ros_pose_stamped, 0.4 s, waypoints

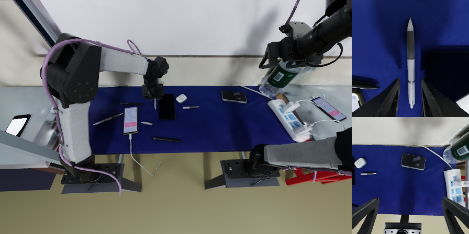R 274 -350 303, 44 2 -90, 3 -100 -1, 90. L 373 93 28, 21 4 -98, 7 -100 -3, 31. Camera -87 -1 563, 53 -3 -85, -3 -100 1
right_pose: {position: {x: 0.2744, y: -0.3499, z: 0.3025}, orientation: {x: -0.973, y: -0.011, z: -0.229, w: 0.008}}
right_gripper: {position: 0.0896}
left_pose: {position: {x: 0.3726, y: 0.0933, z: 0.0282}, orientation: {x: -0.993, y: -0.033, z: -0.108, w: 0.018}}
left_gripper: {position: 0.0310}

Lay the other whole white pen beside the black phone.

right_pose: {position: {x: 0.2743, y: -0.3498, z: 0.3026}, orientation: {x: -0.973, y: -0.011, z: -0.229, w: 0.008}}
left_pose: {position: {x: 0.3505, y: 0.1388, z: 0.0712}, orientation: {x: -0.993, y: 0.059, z: -0.106, w: 0.007}}
left_gripper: {position: 0.0316}
